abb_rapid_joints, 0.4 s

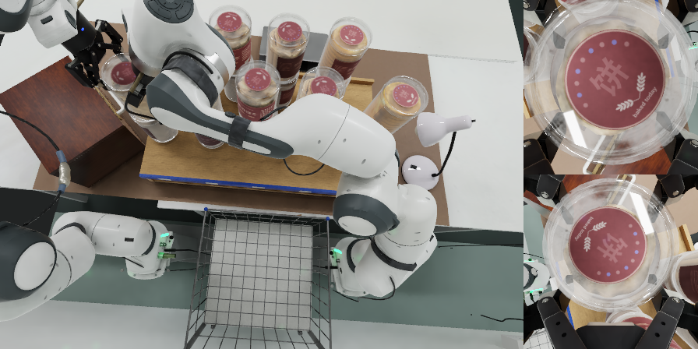R joints 40 30 31 -58 -13 115 -7, 373 308 388, 14 48 -87, 96 -28 0, 87. L joints -7 -25 4 -109 -10 81 105, 393 379 395, -5 -20 -98, -96 27 0, 87. Camera 2 -1 970, 27 -2 -96, 8 -100 4
T_ROB_R: MoveAbsJ [39.9,30.0,31.4,-57.9,-12.8,115.1,-6.6], vmax, fine, tool0;
T_ROB_R: g_MoveTo 87.3;
T_ROB_L: MoveAbsJ [-6.8,-25.4,4.3,-109.4,-9.8,81.5,105.2], vmax, fine, tool0;
T_ROB_L: g_MoveTo 87.0;

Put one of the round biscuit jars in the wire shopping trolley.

T_ROB_R: MoveAbsJ [38.1,26.9,34.7,-62.9,-9.8,117.0,-9.1], vmax, fine, tool0;
T_ROB_R: g_MoveTo 77.1;
T_ROB_L: MoveAbsJ [-6.1,-31.9,3.1,-113.3,-9.8,77.9,99.3], vmax, fine, tool0;
T_ROB_L: g_MoveTo 75.9;
